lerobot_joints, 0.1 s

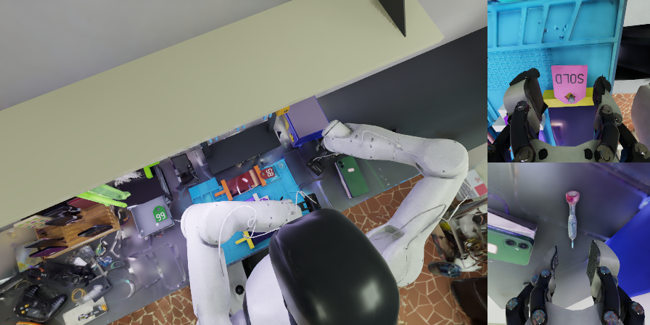R joints 37 -33 -59 -102 -58 -51 28, 386 -383 63, 5 -12 -99, 93 36 0, 40. L joints -21 -105 37 -101 -15 12 -33, 204 -125 41, -1 -24 -97, -100 6 -1, 62. Camera 190 89 1228, 24 -11 -96, -41 -91 0
{"right_j1.pos": 36.9, "right_j2.pos": -33.1, "right_j3.pos": -59.5, "right_j4.pos": -101.6, "right_j5.pos": -57.5, "right_j6.pos": -51.3, "right_j7.pos": 27.9, "right_grip.pos": 33, "left_j1.pos": -20.8, "left_j2.pos": -105.1, "left_j3.pos": 36.6, "left_j4.pos": -100.7, "left_j5.pos": -15.4, "left_j6.pos": 12.0, "left_j7.pos": -33.1, "left_grip.pos": 52}

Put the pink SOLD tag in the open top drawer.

{"right_j1.pos": 36.9, "right_j2.pos": -33.1, "right_j3.pos": -59.5, "right_j4.pos": -101.6, "right_j5.pos": -57.5, "right_j6.pos": -51.3, "right_j7.pos": 27.9, "right_grip.pos": 33, "left_j1.pos": -19.5, "left_j2.pos": -105.1, "left_j3.pos": 36.9, "left_j4.pos": -100.1, "left_j5.pos": -14.8, "left_j6.pos": 11.9, "left_j7.pos": -33.0, "left_grip.pos": 25}
